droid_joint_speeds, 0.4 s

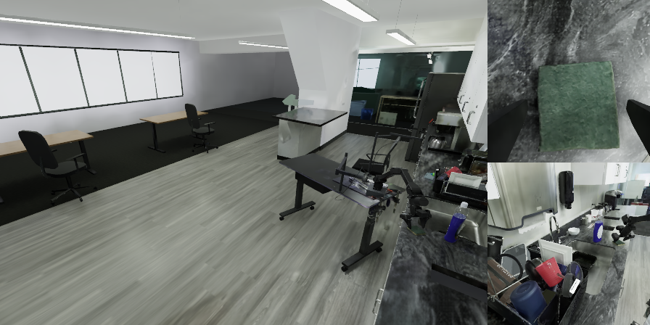R joints -58 141 120 -41 -5 -9, 322 -491 175, 31 -35 -88, -74 -67 0, 86. Camera 208 -2235 1180, -56 73 -38, 79 61 0

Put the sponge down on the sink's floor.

[0.00, 0.01, -0.04, 0.05, 0.00, 0.00, 0.00]
